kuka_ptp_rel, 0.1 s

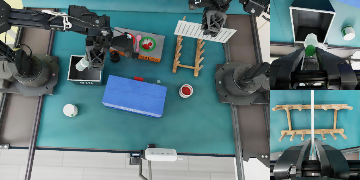R joints -43 -20 31 4 71 -34, 174 -254 193, 5 15 -99, 99 -16 2, 4. L joints 4 3 8 0 101 -2, 21 178 193, -3 38 -93, -99 -11 -1, 19. Camera -277 6 836, 27 0 -96, 4 -100 1

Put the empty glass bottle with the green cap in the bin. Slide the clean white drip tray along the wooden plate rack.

R: PTP_REL {A1 -2.64, A2 1.48, A3 -1.15, A4 0.29, A5 0.41, A6 -2.99}
R: GRIP(0.0)
L: PTP_REL {A1 -0.42, A2 0.92, A3 1.54, A4 -0.21, A5 -1.62, A6 0.01}
L: GRIP(5.2)
